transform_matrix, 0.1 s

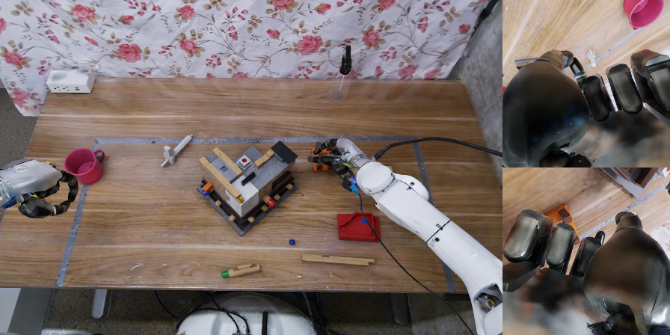R 671 -175 116, 23 79 -56, -72 53 45, 27, tips 1 -153 238, 2 -190 240, 9 -150 145, 31 -152 139, 49 -153 126. L 446 389 268, -2 -27 -96, 100 -6 0, 0, tips -25 169 216, -27 176 217, -17 159 128, 3 163 122, 21 171 111. Camera 109 -12 1041, 49 1 -87, 2 -100 0
right matrix: -0.650 -0.723 0.235 0.671 -0.300 0.528 0.795 -0.175 -0.698 0.447 -0.560 0.116; gripper: 0.027; thumb: 0.001 -0.153 0.238; index: 0.002 -0.190 0.240; middle: 0.009 -0.150 0.145; ring: 0.031 -0.152 0.139; little: 0.049 -0.153 0.126
left matrix: 0.055 0.998 -0.015 0.446 0.961 -0.057 -0.271 0.389 -0.271 0.000 -0.962 0.268; gripper: 0.000; thumb: -0.025 0.169 0.216; index: -0.027 0.176 0.217; middle: -0.017 0.159 0.128; ring: 0.003 0.163 0.122; little: 0.021 0.171 0.111

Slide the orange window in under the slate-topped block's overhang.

right matrix: -0.582 -0.789 0.199 0.679 -0.438 0.510 0.741 -0.182 -0.686 0.344 -0.642 0.109; gripper: 0.026
left matrix: 0.061 0.998 -0.024 0.447 0.965 -0.065 -0.256 0.398 -0.257 -0.007 -0.966 0.273
